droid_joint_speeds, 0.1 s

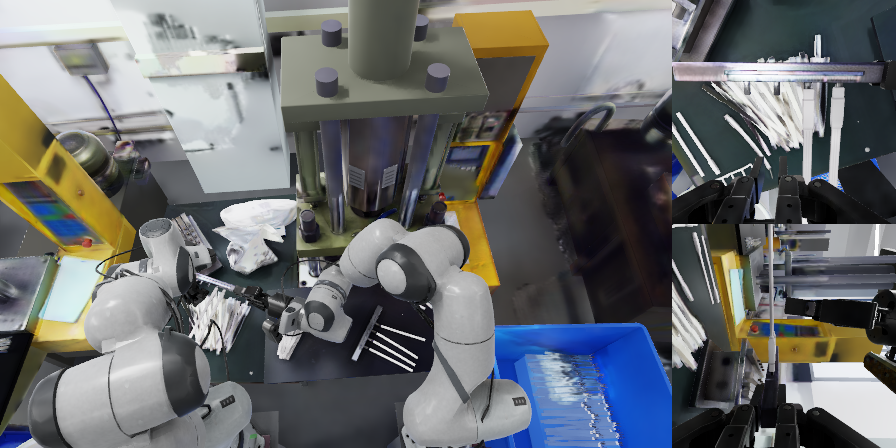R joints 4 42 37 -133 150 114 75, 399 259 192, 42 91 -2, 2 2 100, 16. L joints 29 -13 -15 -153 2 136 35, 367 387 215, -11 6 -99, -41 -91 -1, 17. Camera -101 -28 1327, 53 -1 -85, -6 -100 -2

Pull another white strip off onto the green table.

[0.00, 0.00, 0.00, 0.00, 0.00, 0.00, 0.00, 1.00, -0.04, -0.03, -0.03, -0.03, -0.03, -0.01, -0.03, 0.81]
